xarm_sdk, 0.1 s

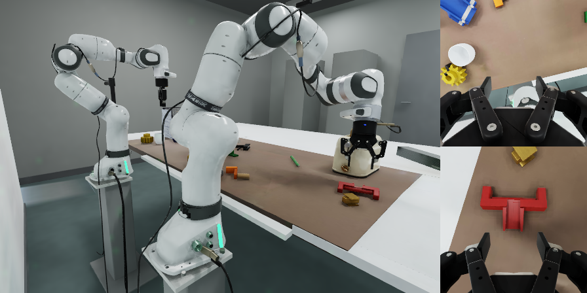R 537 -634 84, -28 -12 -95, -34 94 -2, 67. L 281 410 273, -1 0 -100, -26 -96 0, 67. Camera -346 -914 327, 62 75 -22, 77 -64 0
right.set_servo_cartesian([537.2, -634.5, 84.0, -179.0, -17.8, -160.6])
right.set_gripper_position(652)
left.set_servo_cartesian([281.1, 409.6, 272.6, 180.0, 0.6, -15.3])
left.set_gripper_position(654)

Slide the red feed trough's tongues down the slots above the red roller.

right.set_servo_cartesian([539.5, -635.3, 75.4, -180.5, -17.2, -161.1])
right.set_gripper_position(651)
left.set_servo_cartesian([281.1, 409.8, 272.6, 179.9, 0.6, -15.2])
left.set_gripper_position(661)
